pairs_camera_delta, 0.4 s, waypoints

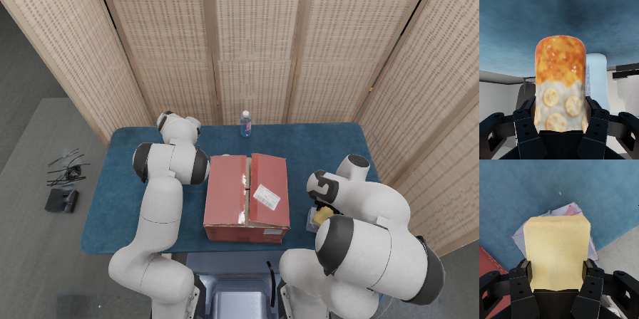R 352 220 1139, -9 66 74, 79 50 -35, 53. L -355 113 1258, -44 89 -10, 87 40 -29, 55. Camera 1211, -2 -55 -83

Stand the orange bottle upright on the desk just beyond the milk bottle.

R: position x=+1 y=-2 z=+1 rotation rx=+0.3 ry=+0.2 rz=-0.1 grip=-40 | L: position x=+0 y=+0 z=+2 rotation rx=+0.5 ry=+0.6 rz=+0.0 grip=-40
